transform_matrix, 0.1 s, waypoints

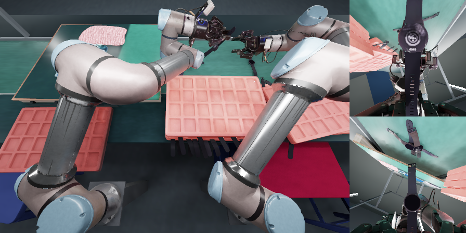R 734 -318 192, 5 100 -8, -92 1 -40, 59. L 702 -251 269, -2 -98 -19, 93 -9 35, 19. Camera 120 0 649, 40 0 -91, -1 -100 0
right matrix: 0.396 -0.917 0.049 0.734 -0.094 0.013 0.995 -0.318 -0.913 -0.399 -0.081 0.192; gripper: 0.059
left matrix: 0.358 0.933 -0.022 0.702 0.169 -0.088 -0.982 -0.251 -0.918 0.348 -0.190 0.269; gripper: 0.019

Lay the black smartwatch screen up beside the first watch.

right matrix: 0.401 -0.915 0.045 0.733 -0.098 0.006 0.995 -0.297 -0.911 -0.404 -0.087 0.192
left matrix: 0.357 0.934 -0.028 0.701 0.164 -0.092 -0.982 -0.251 -0.919 0.346 -0.186 0.269; gripper: 0.000
